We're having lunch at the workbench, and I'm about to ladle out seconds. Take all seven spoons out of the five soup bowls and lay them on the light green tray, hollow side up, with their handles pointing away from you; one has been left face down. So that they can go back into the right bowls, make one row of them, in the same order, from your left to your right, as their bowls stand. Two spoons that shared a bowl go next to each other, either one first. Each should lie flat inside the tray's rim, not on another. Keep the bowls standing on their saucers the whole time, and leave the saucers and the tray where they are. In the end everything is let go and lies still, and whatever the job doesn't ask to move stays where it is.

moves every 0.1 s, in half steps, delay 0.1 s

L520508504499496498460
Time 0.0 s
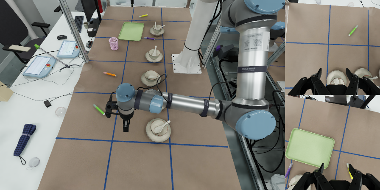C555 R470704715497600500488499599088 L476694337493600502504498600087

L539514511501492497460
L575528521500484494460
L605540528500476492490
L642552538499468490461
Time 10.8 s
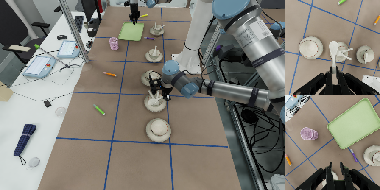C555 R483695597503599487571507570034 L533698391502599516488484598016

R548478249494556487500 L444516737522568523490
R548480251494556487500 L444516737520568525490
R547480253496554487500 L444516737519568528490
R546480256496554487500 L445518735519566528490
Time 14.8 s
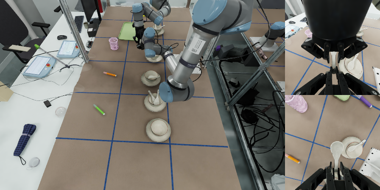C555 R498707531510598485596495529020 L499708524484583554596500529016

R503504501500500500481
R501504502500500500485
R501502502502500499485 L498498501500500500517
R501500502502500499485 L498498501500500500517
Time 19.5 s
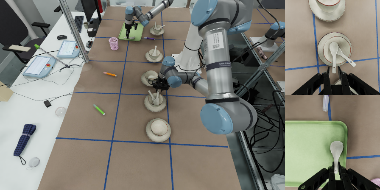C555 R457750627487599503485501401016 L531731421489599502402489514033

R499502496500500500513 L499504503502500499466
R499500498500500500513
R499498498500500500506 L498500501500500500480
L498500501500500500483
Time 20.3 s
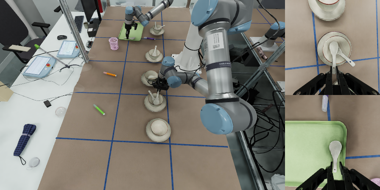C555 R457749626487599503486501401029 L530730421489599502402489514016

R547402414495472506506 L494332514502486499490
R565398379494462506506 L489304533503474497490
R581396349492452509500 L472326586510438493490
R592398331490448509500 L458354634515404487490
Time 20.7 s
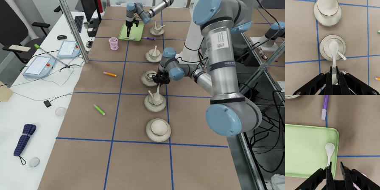C555 R462737616485599499495499400035 L529712423489599503401489510016

R598396323491444511500 L444408677520374483490
R601396318490444514500 L434450705521354481490
R600396316490444516500 L426482722519342480490
R600396314490444516500 L422504729519336480490
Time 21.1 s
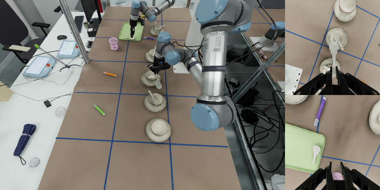C555 R473725595481598492518495402035 L523700442493600506407496463016

R599394312491444518500 L420514736516334478490
R599394312493444517500 L421520738514332477490
R600394314493444519500 L419522741513330473490
R600394314494444521500 L420524742512330471490
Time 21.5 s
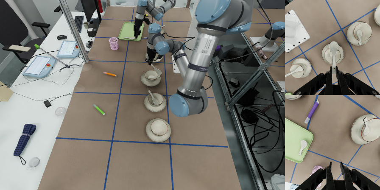C555 R484713573478596483540494409035 L513701469497599510451507413016

R598396317494446523500 L423526744511330461490
R597398319494446523500 L424526743510332451490
R587412335496452520500 L430522727509346441490
R577424350496458520500 L434518707508362432490
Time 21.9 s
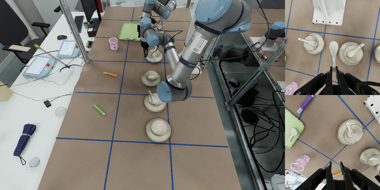C555 R497699548474593475563497422035 L503705501504599516527514405016

R552460385496470514500 L447514667505390436490
R528492416497480509500 L459510630505416442490
R513506448498488507500 L474506585502446458490
R504512472499494504500 L484502551502468472490
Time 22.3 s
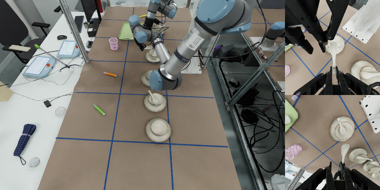C555 R503695534472591470572499430035 L497707520521595524568504426016

R500508485 L491500526500482485490
R500504494 L495500512500492494490
L499500504
hold
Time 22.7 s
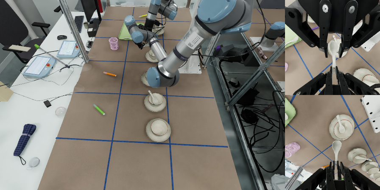C555 R504696533471591469573500431035 L496707524525593526573500431016

hold
hold
hold
R499520496504500499500
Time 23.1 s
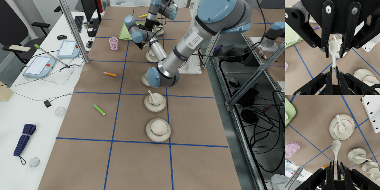C555 R504696532471591469573500431035 L496707524525593526573500432016

R495540491508500500500
R491564484510502499500
R487580479511502501500
R485576479508502500500
R486568481
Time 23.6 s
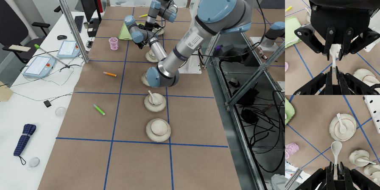C555 R503702531471592473572503431035 L496707524525593526573500432016

R490548486
R493530492
R494516495500500500466
R497508499500500500466
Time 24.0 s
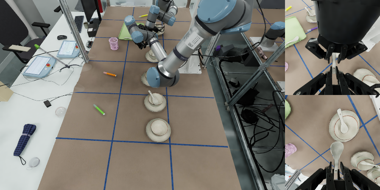C555 R501709529471592475572504431035 L496707524525593526573500431016

R497504499500500500466
hold
R500498500500500500480
R501498502500500500485
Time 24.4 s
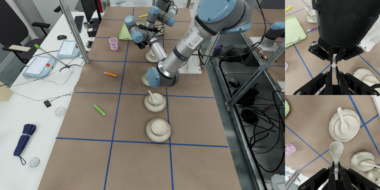C555 R501710529471592474572504431016 L496707524525593526573500431016

R501498502500500500485 L499498503500500500517
R501498502500500500485 L499498503500500500517
L499498503500500500517
L499498503500500500517
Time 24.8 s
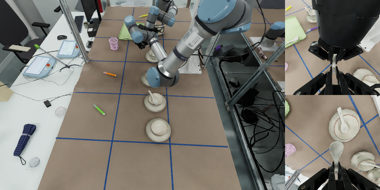C555 R501710529471592475572504431016 L496707524525593526573500431022

R514498519 L492480494498498507511
R526502536 L488460487494498514500
R512512574501510497490 L489454451488512529500
R496522604500520494490 L491454417482526543500
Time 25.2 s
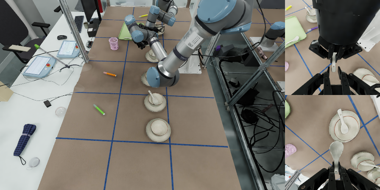C555 R502710531471592474572504431016 L496705523523594525573501432033

R468534642501532489490 L503476367477552549500
R442540671500542487490 L518502327475574548500
R426546693500548487490 L528520299476592537500
R415548704502552487490 L535532282477604526500
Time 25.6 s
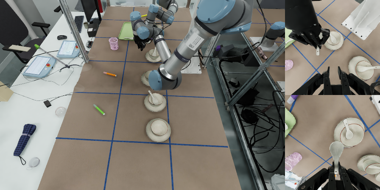C555 R498714548472594479562501422016 L496702507507599513555507417033

R409552712502554487490 L539536274481610514500
R406554717502554487490 L542540271484614503500
R406554717502556487490 L542540269490614495500
R407554719503556489490 L539540268493614490500
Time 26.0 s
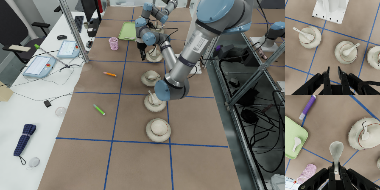C555 R489719570473595485546499411016 L500707484505600503517503402033

R407554719503556489490 L541540267496612487500
R407556719503556491490 L542540269498612486500
R407556719501556491490 L541538274498610486500
R407556719502556493490 L540536278500608485500
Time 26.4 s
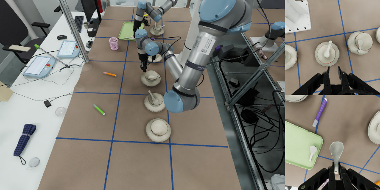C555 R477726596474596492524499403016 L505712456510599497471500404033

R408554717502556493490 L536532298498598488500
R409552714503556495490 L534530318499588490500
R420560688503548495490 L526524354500570492500
R433568661503542497490 L521518385498556494500
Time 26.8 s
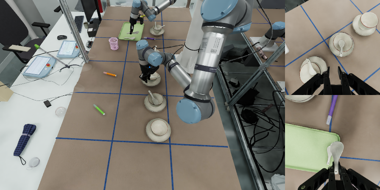C555 R466732622476597499501499400016 L509716432513599492434503425033

R454572615503530497490 L514510422499536496500
R471572574502520499490 L508506451499522498500
R483554541500510500490 L504502472500512500500
R489536520 L502500485
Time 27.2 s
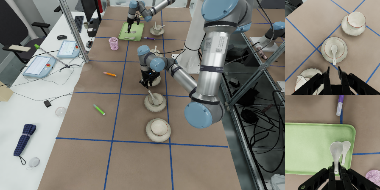C555 R460740637477597503487500401016 L511718421514598489422504438033

R495522510 L500498492
R497512503 L499498496
R498506501
R500504500
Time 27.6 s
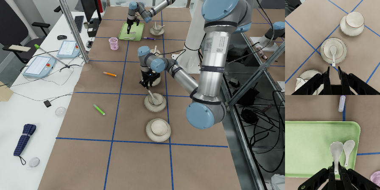C555 R459743639477597503486500401016 L511718420513598489421504439033

hold
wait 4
R497510499499502503490 L503520497
R497520497497502505490 L505540496496500499500
R497532497496502508490 L508564493
